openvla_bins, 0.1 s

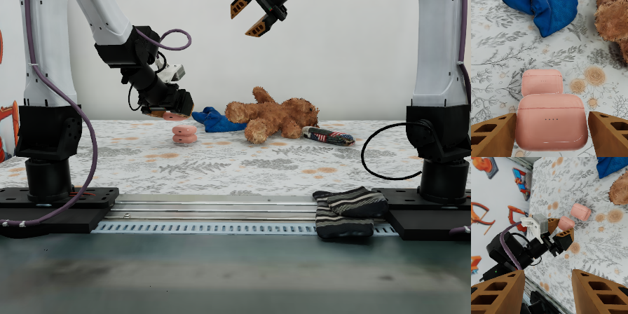R 15 -298 925, -70 48 53, 68 68 29, 39. L -152 -108 1038, 35 44 82, 91 5 -42, 60. Camera 263, 0 -96 -27

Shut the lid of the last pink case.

128 127 128 128 127 127 108 129 128 128 128 129 128 138
